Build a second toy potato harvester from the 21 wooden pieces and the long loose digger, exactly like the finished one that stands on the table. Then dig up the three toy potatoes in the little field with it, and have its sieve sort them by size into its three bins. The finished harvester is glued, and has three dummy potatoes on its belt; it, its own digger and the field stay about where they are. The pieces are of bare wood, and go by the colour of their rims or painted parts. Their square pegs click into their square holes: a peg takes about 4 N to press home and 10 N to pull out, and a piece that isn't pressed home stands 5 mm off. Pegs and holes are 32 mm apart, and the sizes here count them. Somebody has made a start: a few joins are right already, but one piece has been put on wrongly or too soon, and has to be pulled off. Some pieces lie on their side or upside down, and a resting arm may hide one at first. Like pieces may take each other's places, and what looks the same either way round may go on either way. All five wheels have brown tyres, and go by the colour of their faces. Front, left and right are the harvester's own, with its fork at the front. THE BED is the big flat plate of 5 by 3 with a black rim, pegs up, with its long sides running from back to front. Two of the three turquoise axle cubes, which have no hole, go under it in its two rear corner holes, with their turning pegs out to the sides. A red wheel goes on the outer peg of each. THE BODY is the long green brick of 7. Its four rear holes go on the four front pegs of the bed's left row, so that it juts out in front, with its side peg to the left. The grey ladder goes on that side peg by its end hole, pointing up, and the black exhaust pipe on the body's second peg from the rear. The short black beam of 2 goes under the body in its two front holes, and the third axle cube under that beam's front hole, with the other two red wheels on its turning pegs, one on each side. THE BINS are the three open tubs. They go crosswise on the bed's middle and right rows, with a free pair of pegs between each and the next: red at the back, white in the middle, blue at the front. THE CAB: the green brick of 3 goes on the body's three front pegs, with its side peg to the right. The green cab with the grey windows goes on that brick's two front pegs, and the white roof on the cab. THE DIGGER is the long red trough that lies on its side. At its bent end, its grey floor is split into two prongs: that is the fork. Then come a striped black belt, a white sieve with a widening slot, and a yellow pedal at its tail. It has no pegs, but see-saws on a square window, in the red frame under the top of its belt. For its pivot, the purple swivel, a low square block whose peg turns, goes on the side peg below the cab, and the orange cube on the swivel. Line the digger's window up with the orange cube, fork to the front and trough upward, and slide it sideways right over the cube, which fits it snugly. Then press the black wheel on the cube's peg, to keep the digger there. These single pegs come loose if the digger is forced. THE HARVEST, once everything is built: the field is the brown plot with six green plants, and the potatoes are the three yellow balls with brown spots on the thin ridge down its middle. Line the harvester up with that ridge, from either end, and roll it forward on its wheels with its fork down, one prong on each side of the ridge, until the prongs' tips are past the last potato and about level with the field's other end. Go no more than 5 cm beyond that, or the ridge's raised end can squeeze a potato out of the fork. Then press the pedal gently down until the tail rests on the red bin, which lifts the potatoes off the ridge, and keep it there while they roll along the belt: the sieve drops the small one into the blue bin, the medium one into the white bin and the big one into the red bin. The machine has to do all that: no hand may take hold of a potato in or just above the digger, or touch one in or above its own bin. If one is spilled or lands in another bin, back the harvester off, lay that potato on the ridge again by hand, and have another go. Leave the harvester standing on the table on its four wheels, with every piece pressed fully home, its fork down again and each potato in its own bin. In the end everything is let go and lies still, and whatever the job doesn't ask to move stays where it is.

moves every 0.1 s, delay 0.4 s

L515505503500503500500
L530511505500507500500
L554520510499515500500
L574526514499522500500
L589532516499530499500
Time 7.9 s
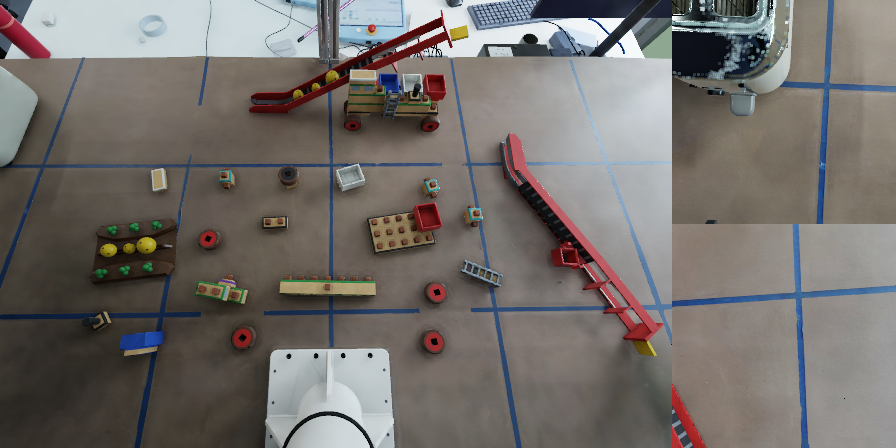C571 R700625317491600500600509498088 L283620323496600501600504500088

L599535518499537499500
L605537520499542499500
L608538520498546499500
L609539520498549499500
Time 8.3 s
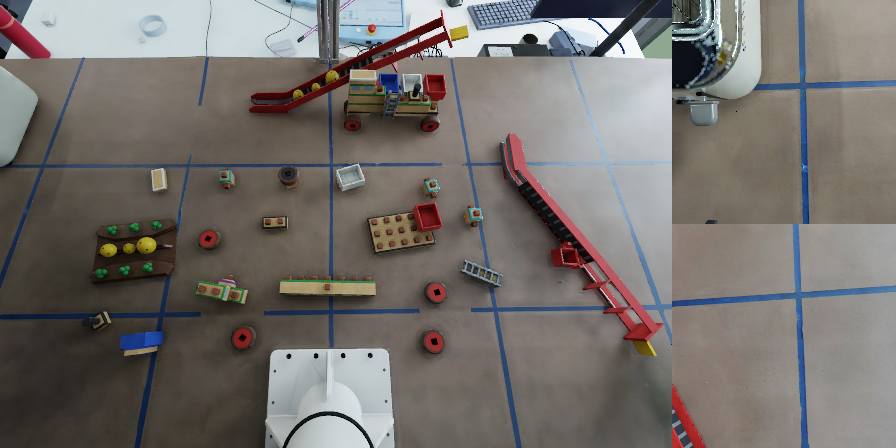C571 R700625317491600500600509498088 L295625326496600501599504487088

L610540520498550499500
L610540519499551498500
L610541519499550498500
L606542518499547498500
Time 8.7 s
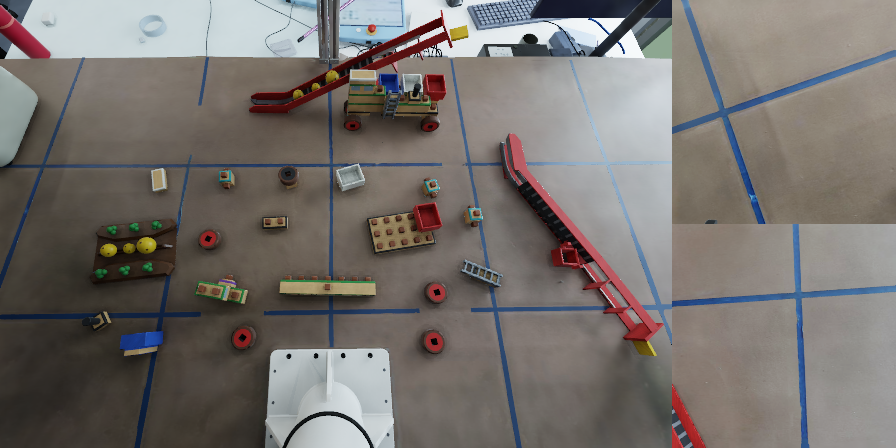C571 R700625317491600500600509498088 L320634331497600501589503454088

L603542518499543499500
L593540516499536499500
L583537514499530499500
L566532511500523499500
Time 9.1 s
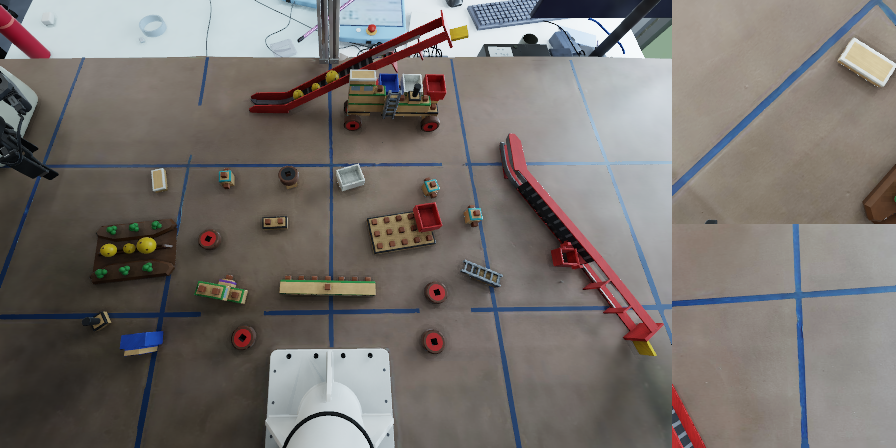C571 R700625317491600500600509498088 L346644336499600500562501422088

L552527509500517499500
L537522506500512500500
L527518505500508500500
L517512503500505500500
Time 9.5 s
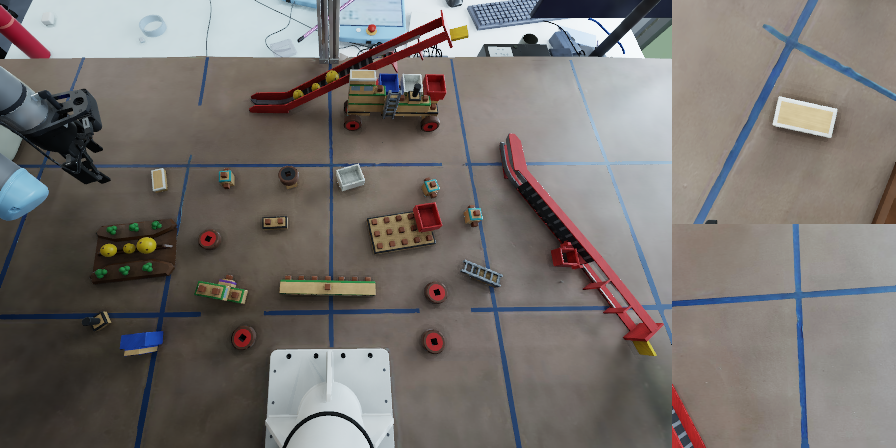C571 R700625317491600500600509498088 L368653339499600500537500407088

L511508502
L506504501
L503502501
L502501501
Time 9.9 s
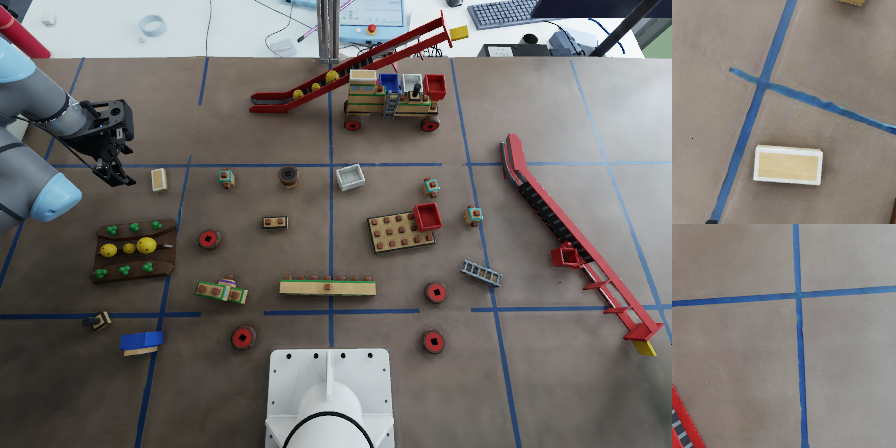C571 R700625317491600500600509498088 L376658341500600500528500404088

hold
hold
hold
hold
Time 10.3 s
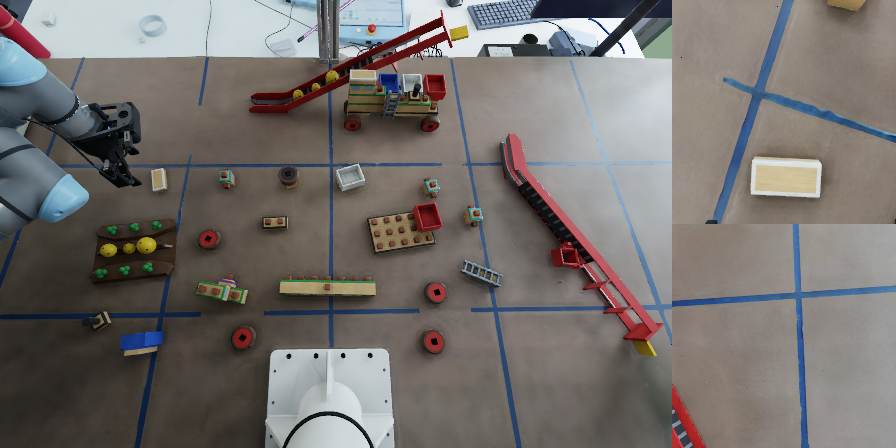C571 R700625317491600500600509498088 L377659341500600500527500404088

hold
L503510501
L506519503500501500500
L509529505
L510535505
L508537504
L506538503
L503532501
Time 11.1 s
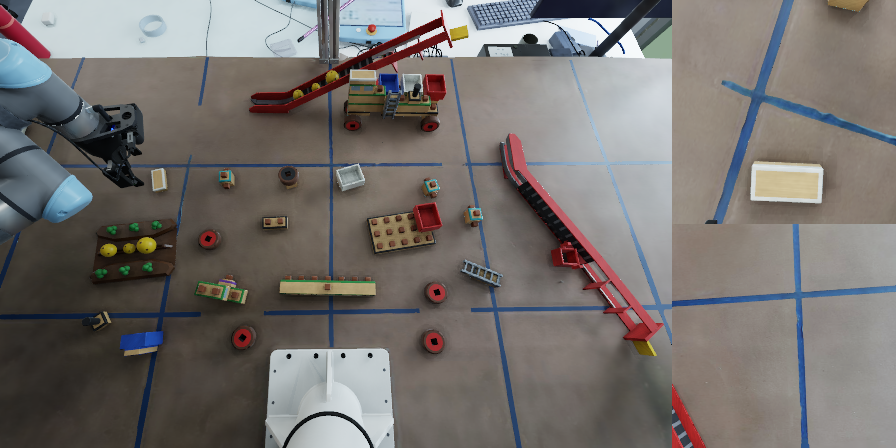C571 R700625317491600500600509498088 L379662342500600500526500403088

L502525501
L501516500
L500510500
L500505500500501500460
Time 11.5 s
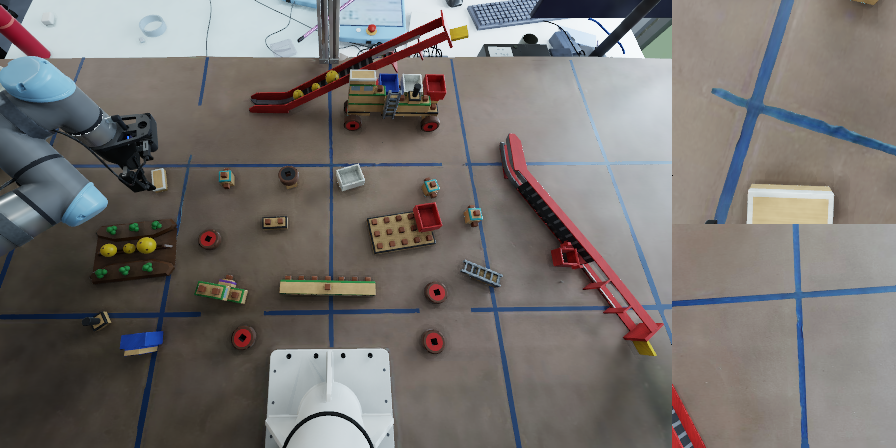C571 R700625317491600500600509498088 L380671343500600500525500403088

L500503500500501500460
L500501500500501500460
hold
L500500500500500500460
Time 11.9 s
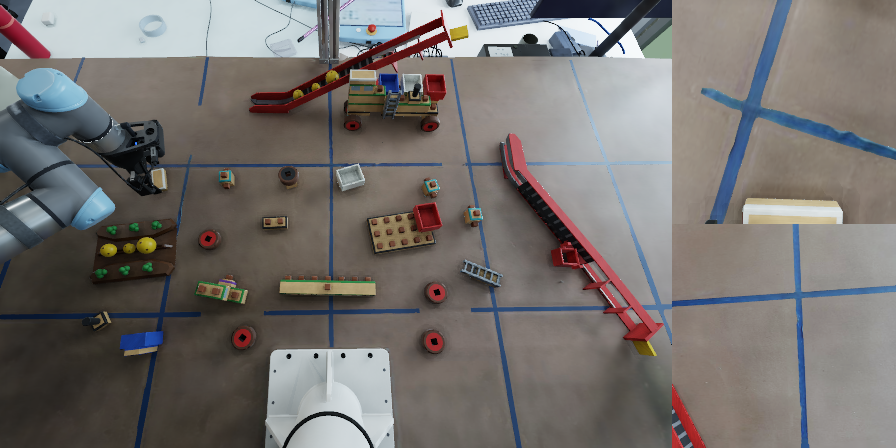C571 R700625317491600500600509498088 L381674343500600500525500403088

L500500500500500500460
L500500500500500500460
L500500500500500500460
hold
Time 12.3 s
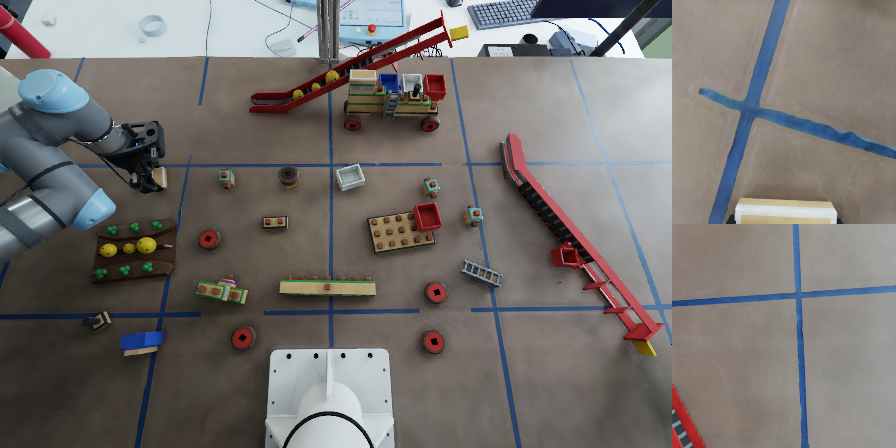C571 R700625317491600500600509498088 L381675343500600500525500403064

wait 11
L502490496500495500490
L504479493500491500490
L512473481500477500490
L519470471500464500490
L523472464500453500490
L527476459500445500490
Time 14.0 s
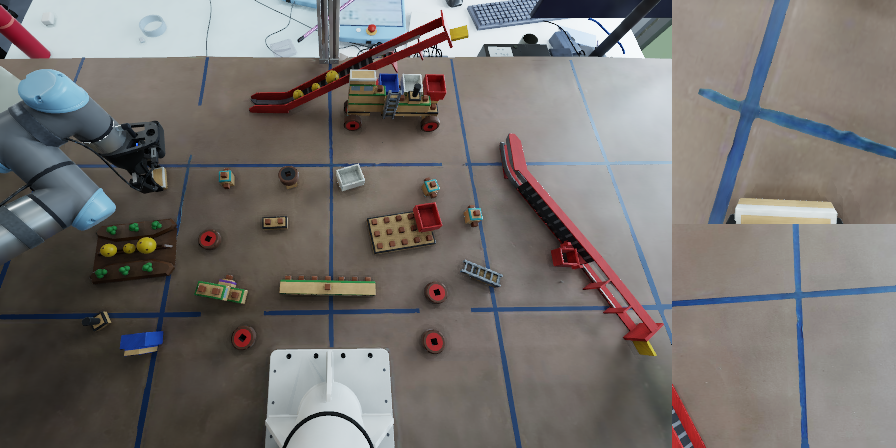C571 R700625317491600500600509498088 L381674343500600500526500403063

L527479458500441500490
L527482459500439500490
L526484461500438500490
L525485462500438500490
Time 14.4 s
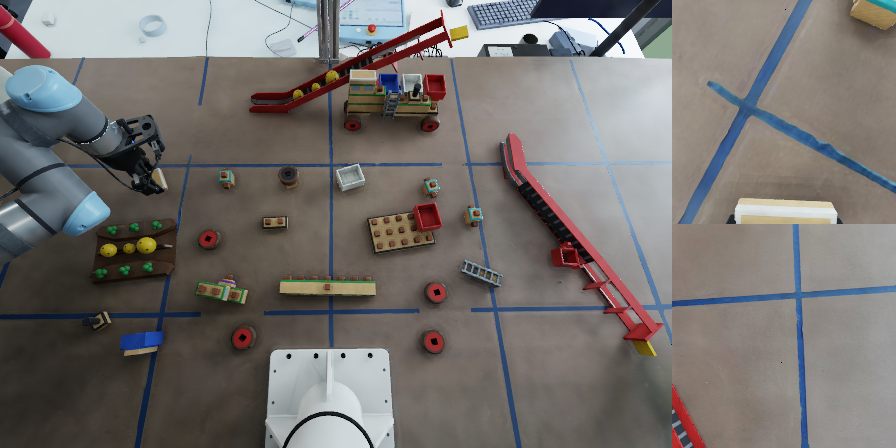C571 R700625317491600500600509498088 L385667336500600500553500416063

L524487464500438500490
L522488465500439500490
L522488466500439500490
L521489467500439500490
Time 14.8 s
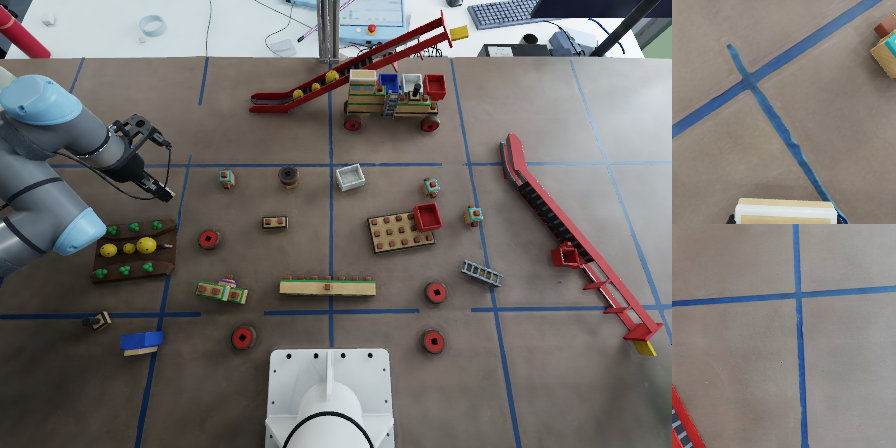C571 R700625317491600500600509498088 L392664326500600500588500452063

L521489467500438500490
L521490468500438500490
L521490468500437500490
L521490468500437501490
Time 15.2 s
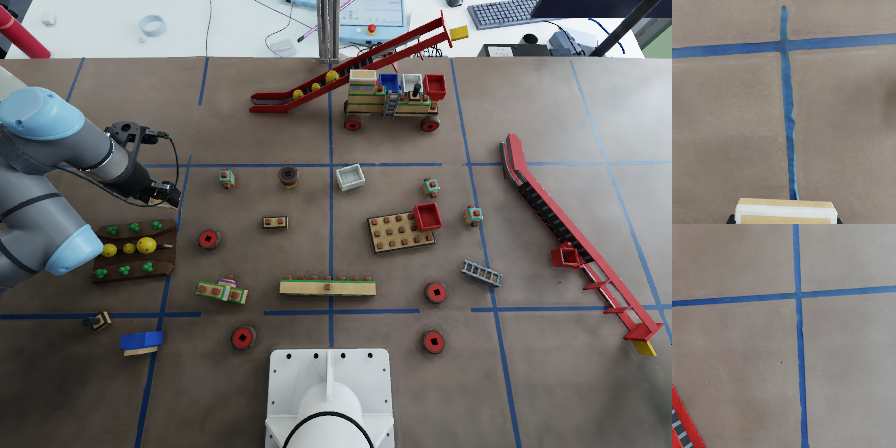C571 R700625317491600500600509498088 L397661318500600500600500501063

L521490468499437501490
L521490468499437501490
L521491468500437500490
L521491468500437500490
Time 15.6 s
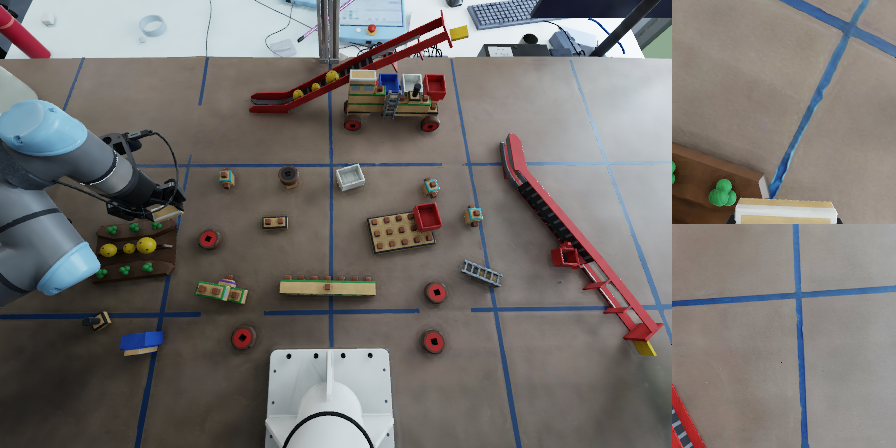C571 R700625317491600500600509498088 L402659311500600499586500551063

L521491467500437501490
L521491467500437501490
L521491467500437501490
L521492466500437501490
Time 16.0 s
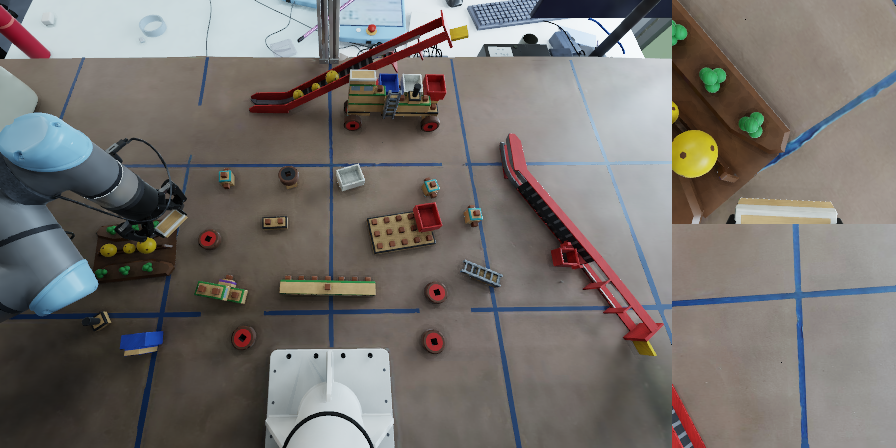C571 R700625317491600500600509498088 L407657303500600499549501587063

L522492465500438501490
L522492465500438501490
L523492464500439501490
L523492464500440501490
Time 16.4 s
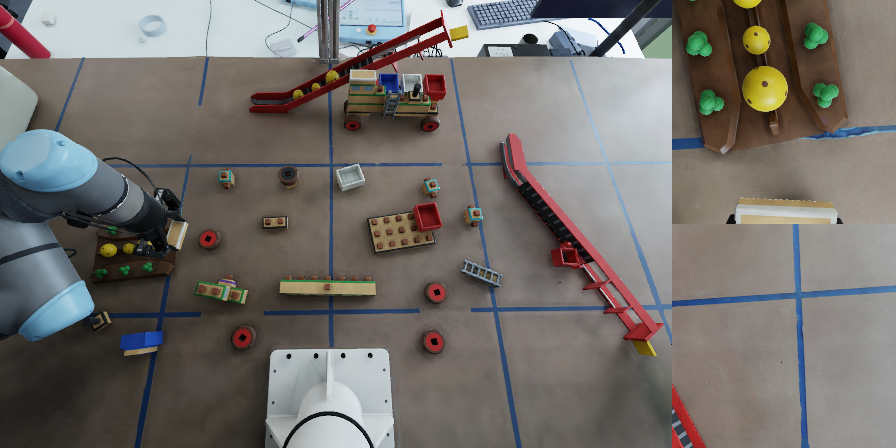C571 R700625317491600500600509498088 L412655295499600499499501600063

L523492464500442501490
L524493463500444501490
L524494462500446501490
L525494461500448501490
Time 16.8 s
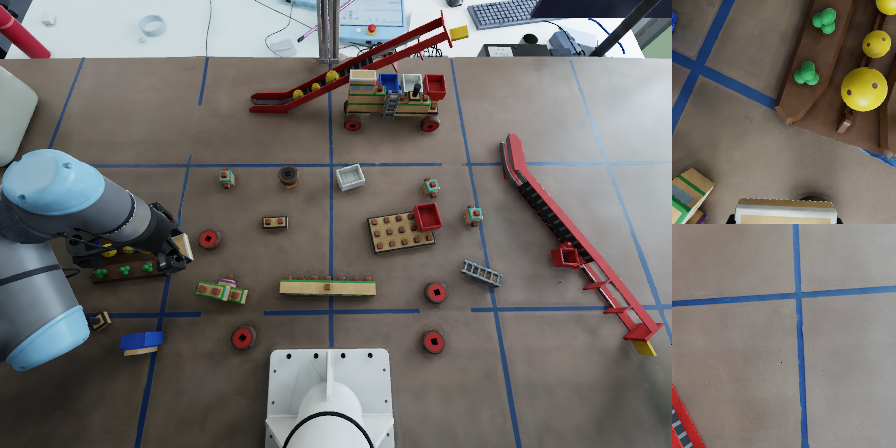C571 R700625317491600500600509498088 L418654287499600498450501587063

L524496462500453500490
L523497464500459500490
L519500471500468500490
L515502477500475500490
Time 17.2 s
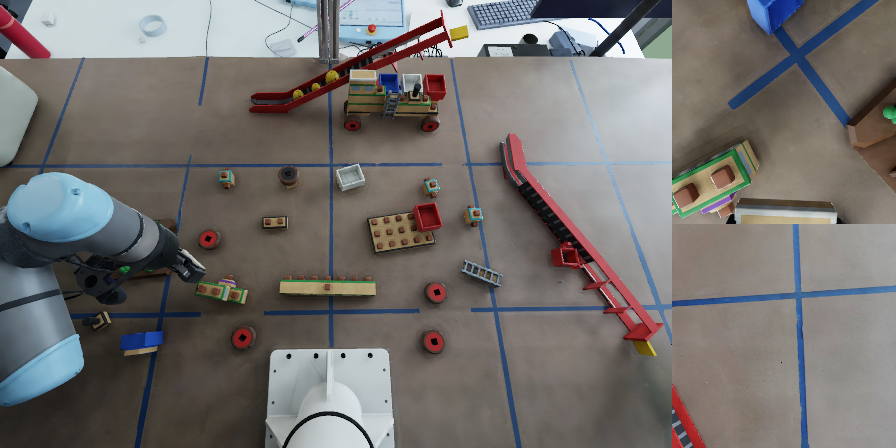C571 R700625317491600500600509498088 L424653278499600498417500555063

L510502485500484500490
L507501491500490500490
L504500495500494500490
L502499498
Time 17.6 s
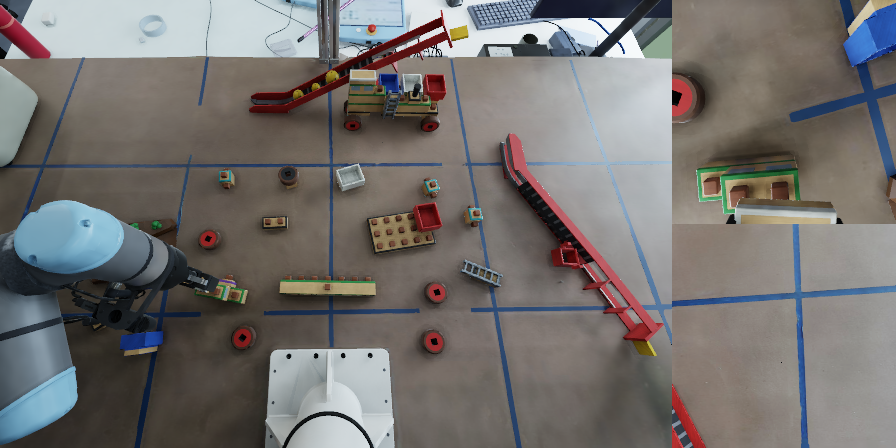C571 R700625317491600500600509498088 L429653270499600498403500526063

L501499499
hold
hold
hold
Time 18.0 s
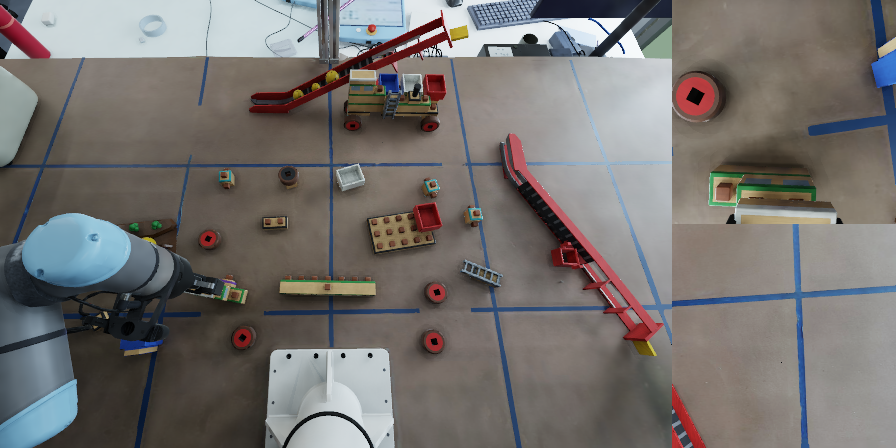C571 R700625317491600500600509498088 L430653268499600498402500518063

hold
hold
hold
hold
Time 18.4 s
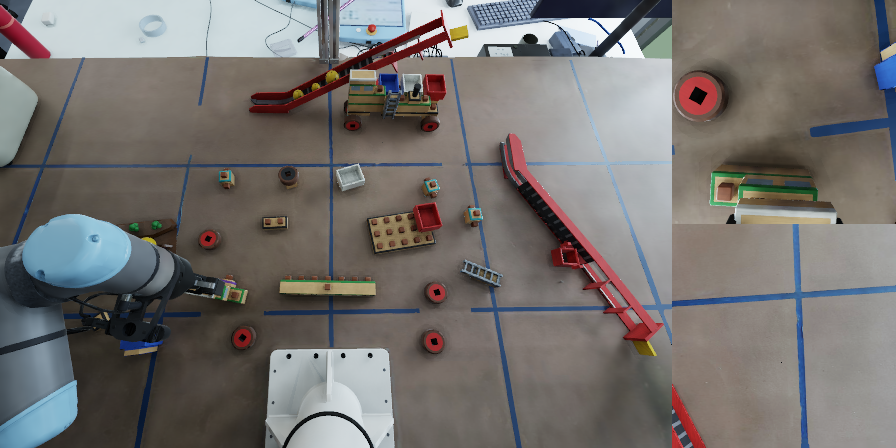C571 R700625317491600500600509498088 L430653268500600498401500517063

L502504500501501500490
L504509499
L504509499
L503508499
L502506500
L501504500
L501503500
L500502500
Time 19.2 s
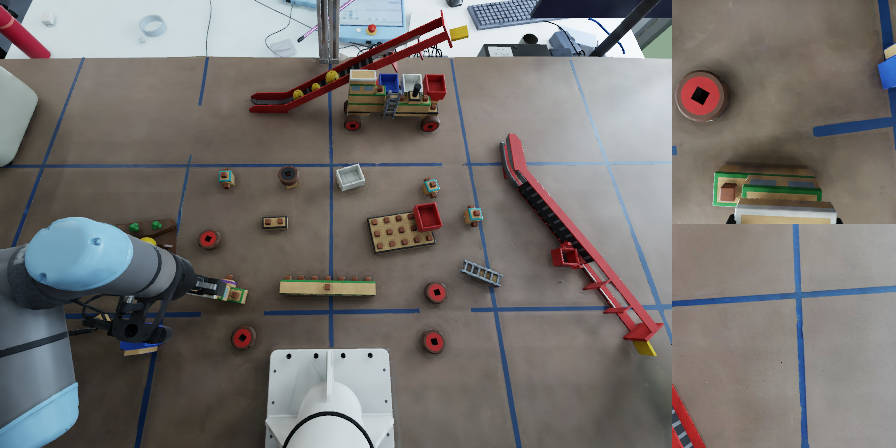C571 R700625317491600500600509498088 L431654268500600498402500517063

hold
hold
hold
hold
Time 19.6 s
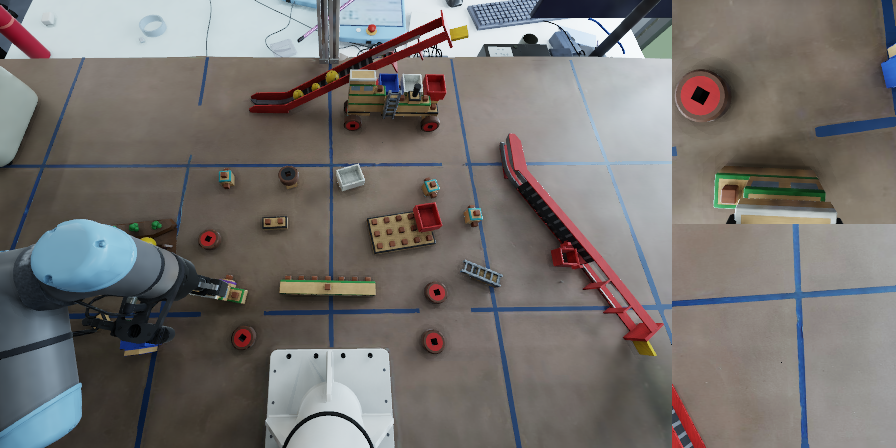C571 R700625317491600500600509498088 L432655268500600499402500517063

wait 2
L500500500500501500490
hold
L500501500
hold
L500502500
L500502500
L500503500
L500503500
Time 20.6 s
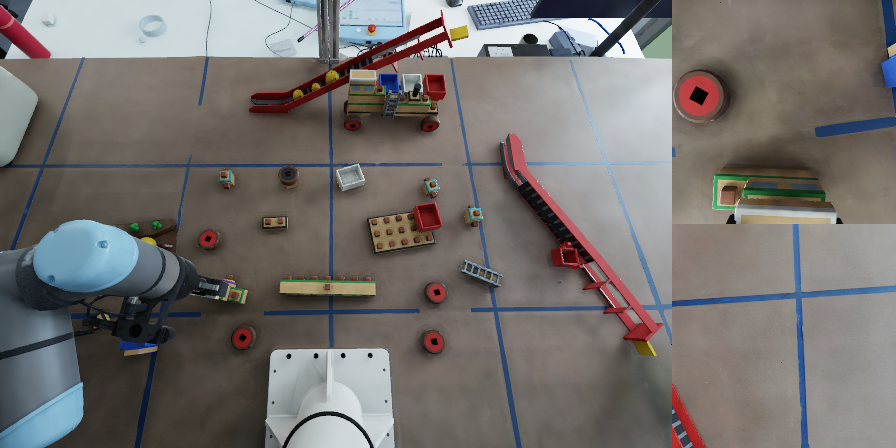C571 R700625317491600500600509498088 L431655268500600499402500518063

L500503500
L500502500
L501502500
L501502500
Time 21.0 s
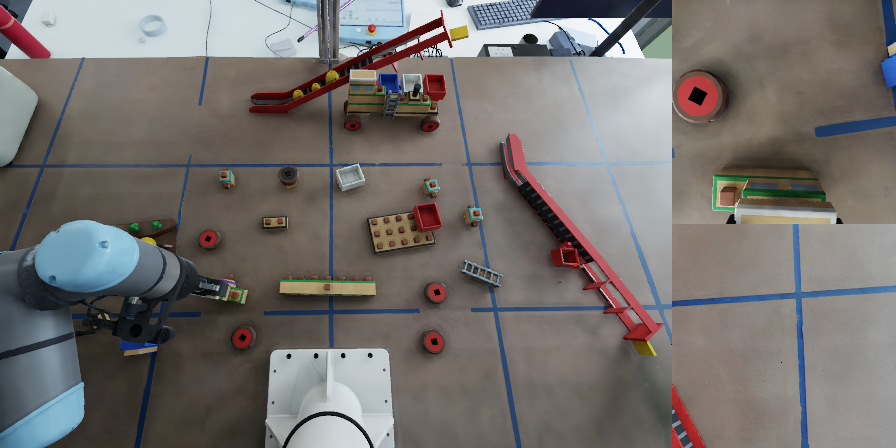C571 R700625317491600500600509498088 L431656268500600499402500518063

L501502500
hold
hold
hold
hold
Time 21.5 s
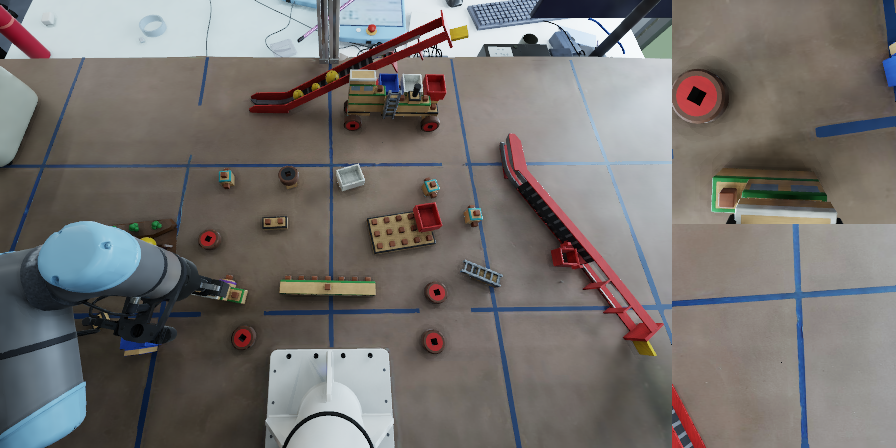C571 R700625317491600500600509498088 L432656268500600499402500518063

hold
L500501500
L500502500
L500503500
L500503500
L499503500
L499503500
L499503500
L499503500
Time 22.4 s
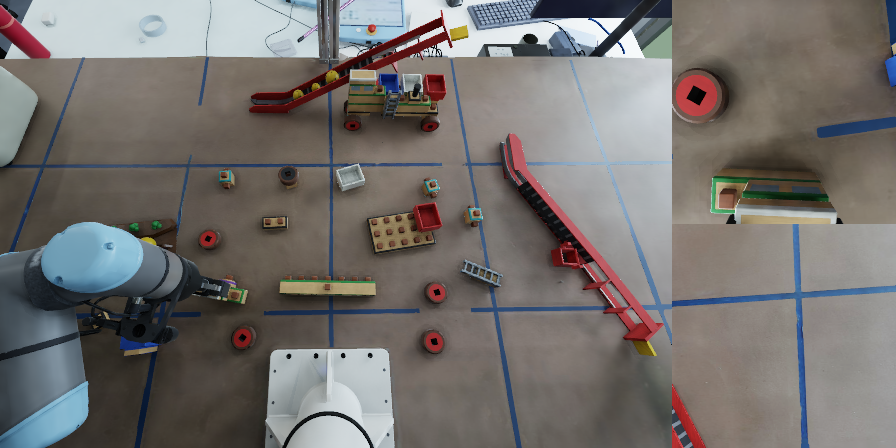C571 R700625317491600500600509498088 L432657268500600499402500518063

L499503500
L499504500
L499503500
L499503500
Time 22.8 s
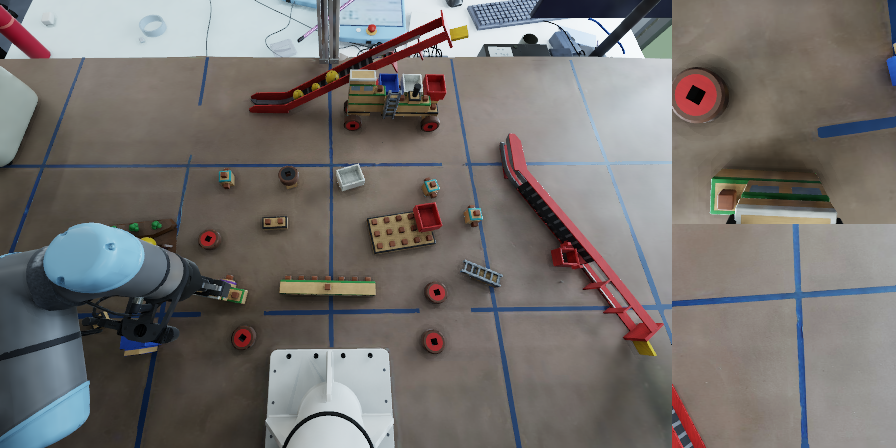C571 R700625317491600500600509498088 L432658268500600499402500518063

L499502500
hold
hold
hold
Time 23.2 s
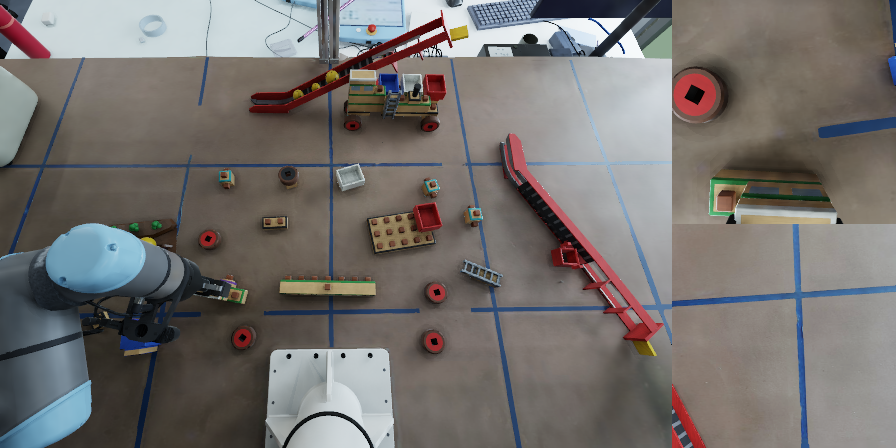C571 R700625317491600500600509498088 L432658268500600499402500518063

hold
hold
L499501500
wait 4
L500500500
hold
L500500500500500500521
L500500500500500500521
L500500500500500500521
L500500500500500500521
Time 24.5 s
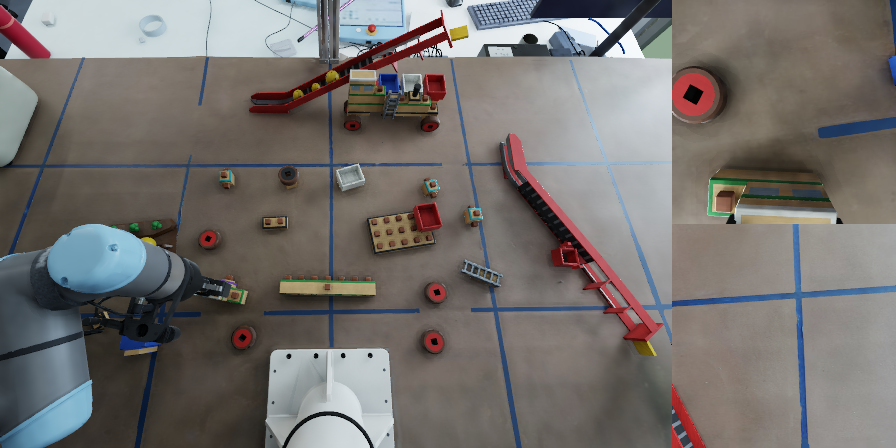C571 R700625317491600500600509498088 L432659268500600499402500518063

L500500500500500500518
hold
hold
hold
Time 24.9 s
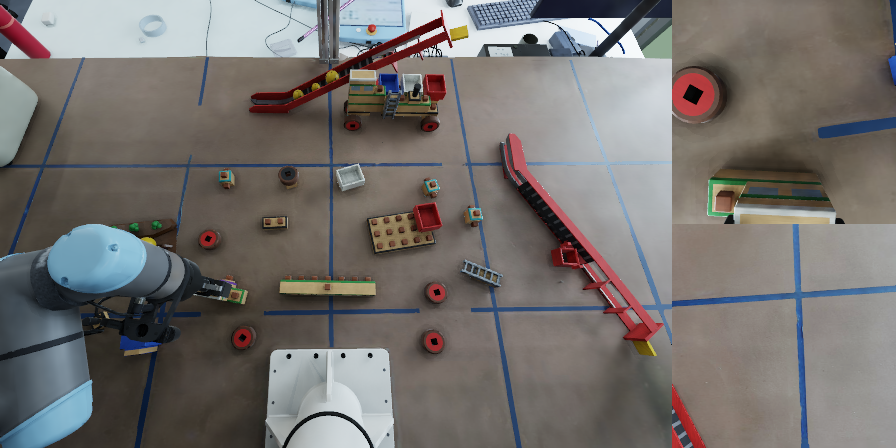C571 R700625317491600500600509498088 L432659268500600499402500518080

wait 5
L500489500
L500478500
L505468500500505500500
L509461501499510500500
L522464503498523499500
L535470503496536499500
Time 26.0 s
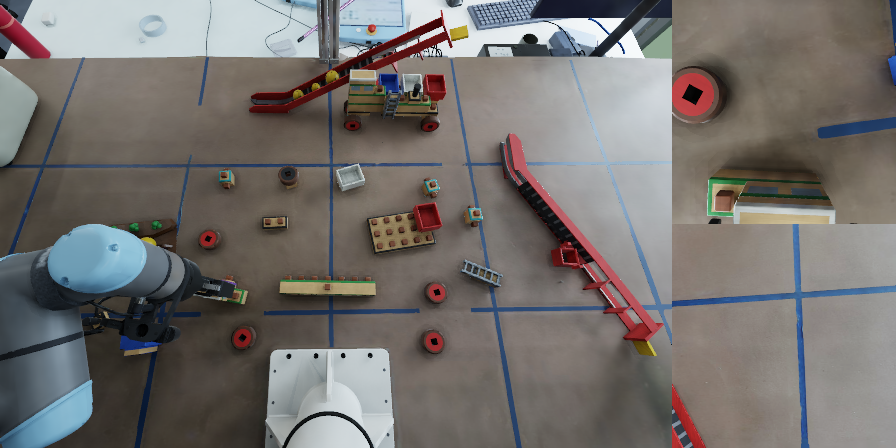C571 R700625317491600500600509498088 L432658268500600499402500518084

L543478504495547498460
L548484504494554497460
L548489504493558496460
L546493504493560496490
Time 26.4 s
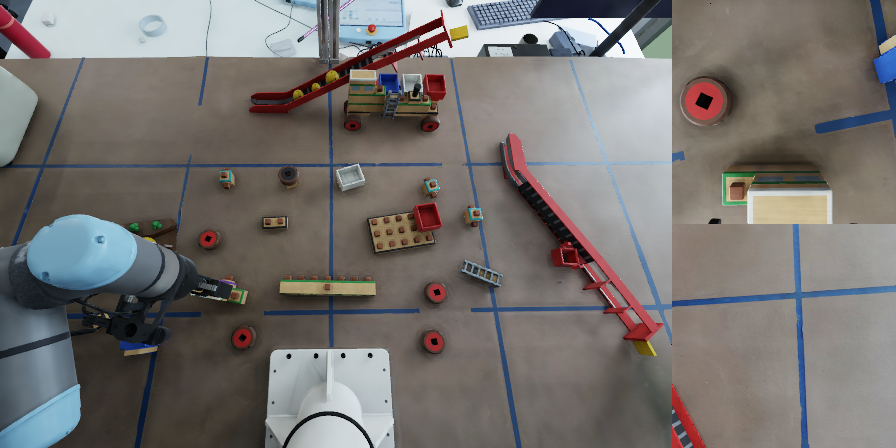C571 R700625317491600500600509498088 L435650268499600497404500530084

L544495504493560495464
L543496503493561494478
L541497503493561492492
L540498503493561492492
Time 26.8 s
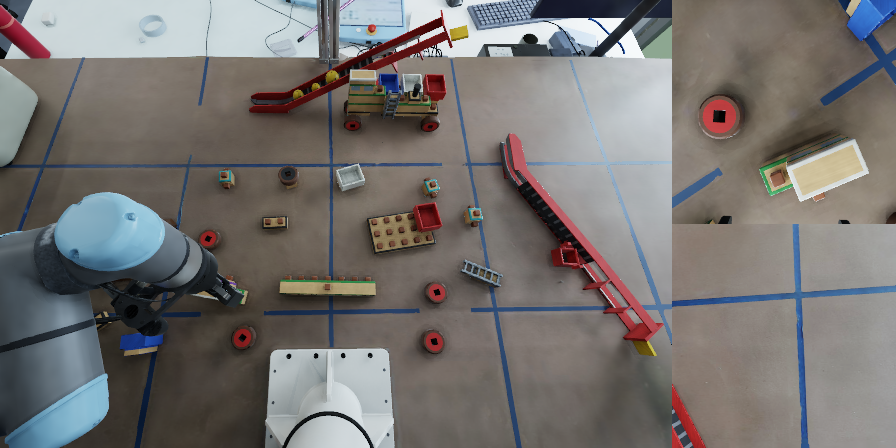C571 R700625317491600500600509498088 L446646268500600492427505568059

L539499503493561491500
L539499503493560490500
L539500503493560489500
L539500503493560488500
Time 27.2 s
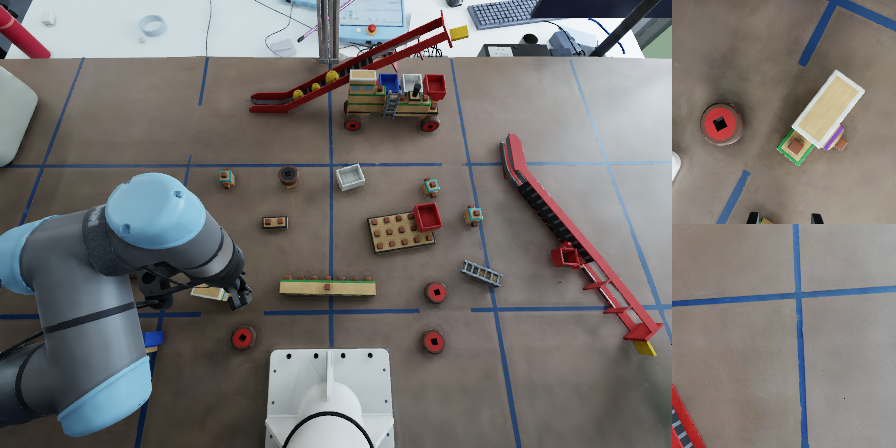C571 R700625317491600500600509498088 L456646269500599487470513595036

L539500503493560487500
L540501503493560486500
L541501503493560486500
L542502503493560485500
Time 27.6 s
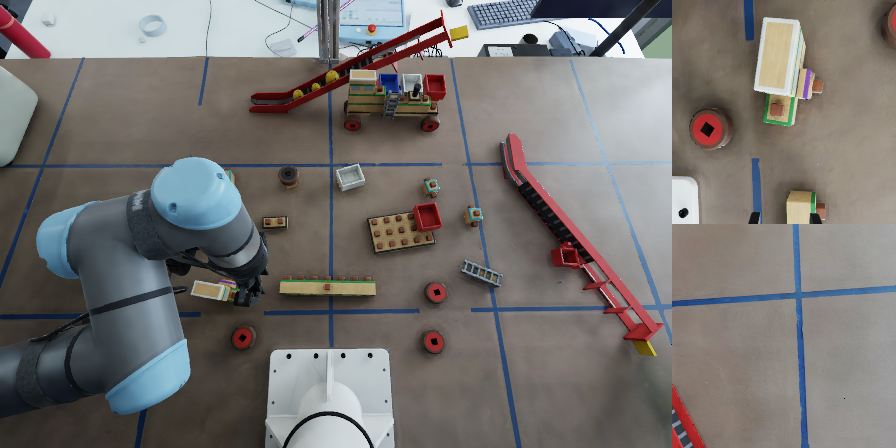C571 R700625317491600500600509498088 L466646269500598481521519596036

L543502503493559484500
L545503503493558483500
L545504503493554484500
L545504503494551484500
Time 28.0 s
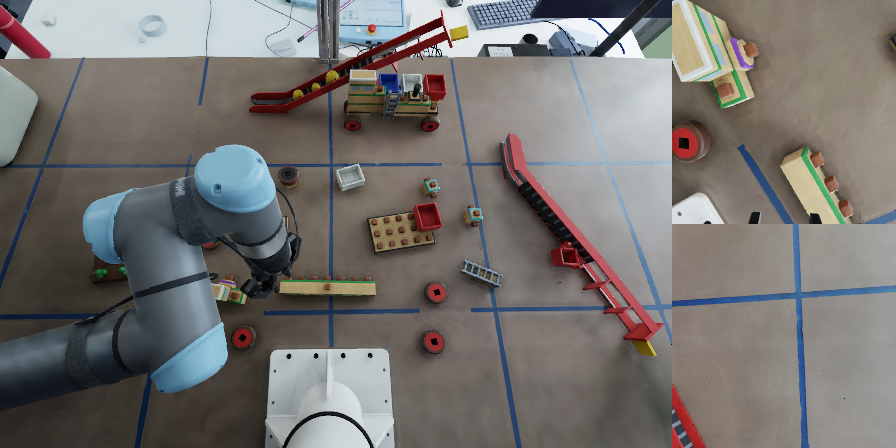C571 R700625317491600500600509498088 L474646270500597476562519576036

L541505502495543486500
L537506501495536488500
L529507500496527491500
L523508499497520493500
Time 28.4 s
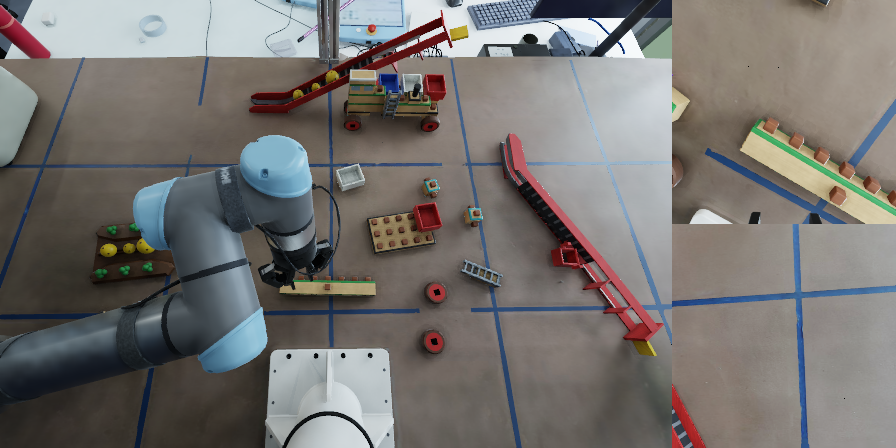C571 R700625317491600500600509498088 L486647270499595470594511532036

L515506498498513495500
L509504499499508497500
L505502499499504498500
L503501499
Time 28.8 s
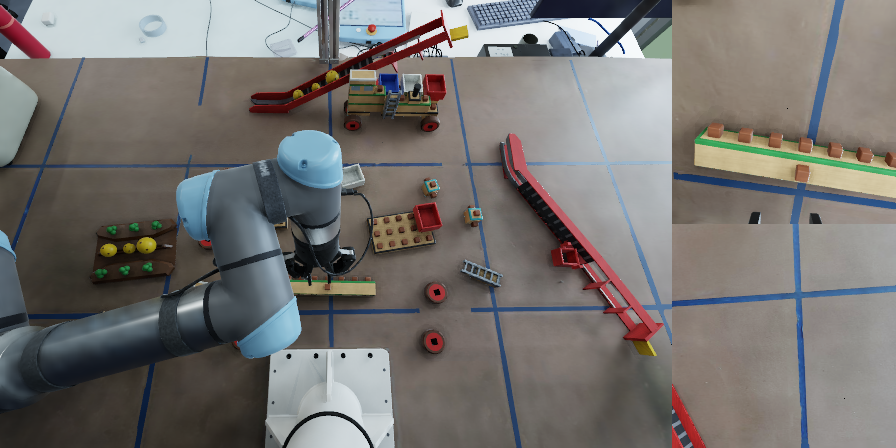C571 R700625317491600500600509498088 L494649271499594466600502504036

L502500499
hold
hold
hold
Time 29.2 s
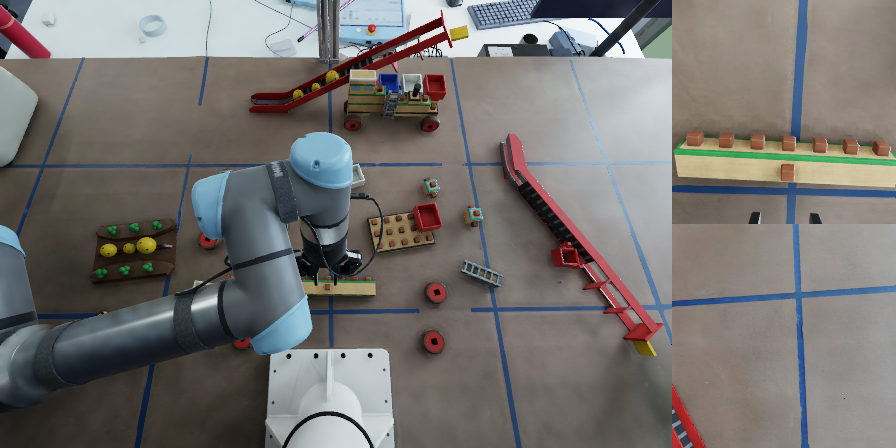C571 R700625317491600500600509498088 L496650270499594466600500498036

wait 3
L500511501
L500521501
L500531500
L499537498
L498540495
L498540492
L498533492
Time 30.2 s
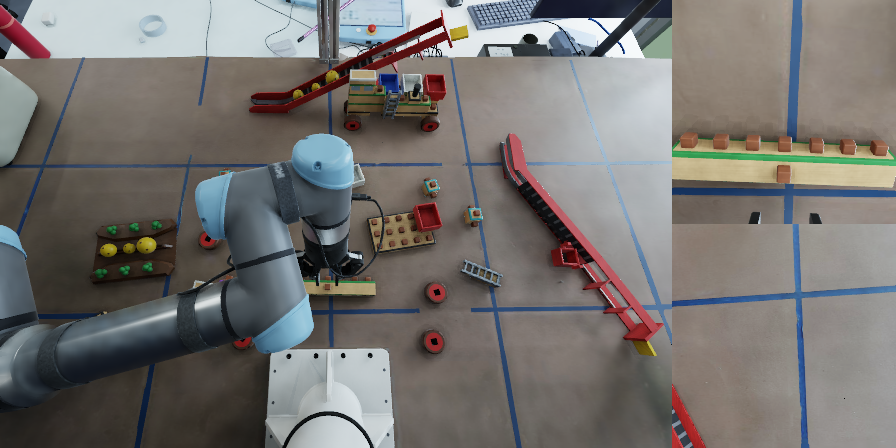C571 R700625317491600500600509498088 L497652270500594465600499497036

L498526493
L498517495
L498510497
L498506499501500501464
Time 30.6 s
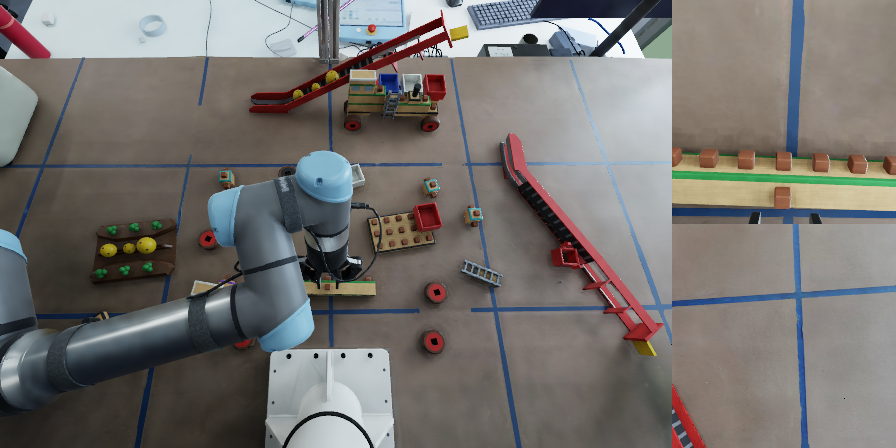C571 R700625317491600500600509498088 L497661269500594465600499497036

L498503500501500501464
L498502500501500501464
L498501500
L498500500500500500476
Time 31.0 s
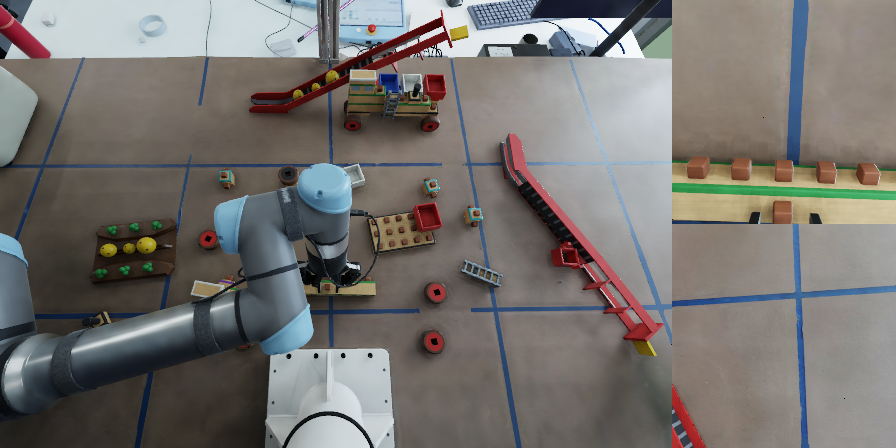C571 R700625317491600500600509498088 L497665268500594465600499497036

L499500500500500500487
L499500500500500500487
L499500500500500500487
hold
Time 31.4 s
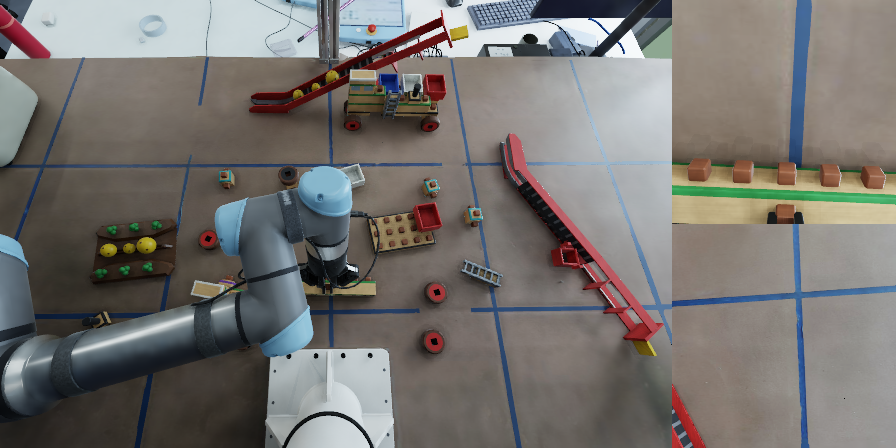C571 R700625317491600500600509498088 L496666268499594466600500497014

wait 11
L499486501504500499490
L499472501509501498490
L493458505522503494490
L488446508533505490490
L477451513544506488490
L467458518551507487490
L461470521555507487490
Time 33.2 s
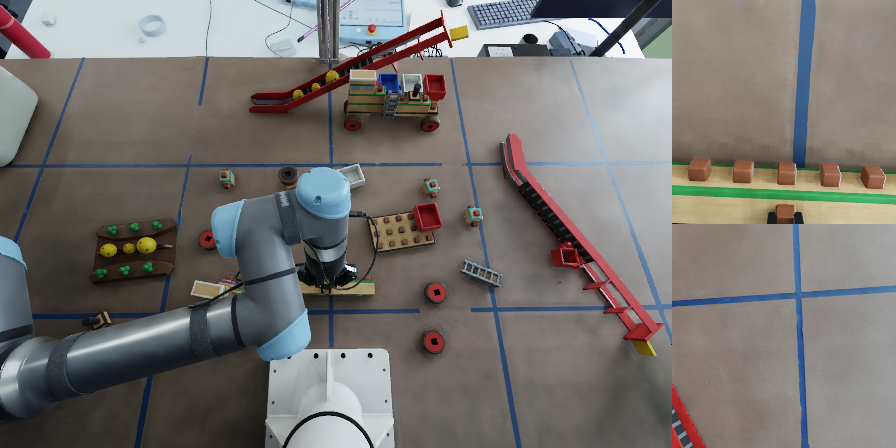C571 R700625317491600500600509498088 L496663268500596470600499497014

L457480523557507487490
L458493523558507488490
L459503521558507489490
L465515518557506491490
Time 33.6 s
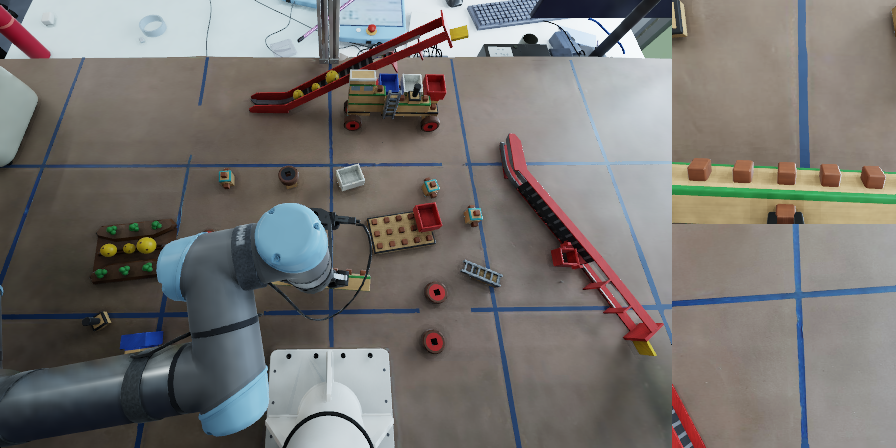C571 R700625317491600500600509498088 L489654271507599507599493489014

L470525514555505493490
L476532510548503495490
L482534506542502496490
L487529503532501497490
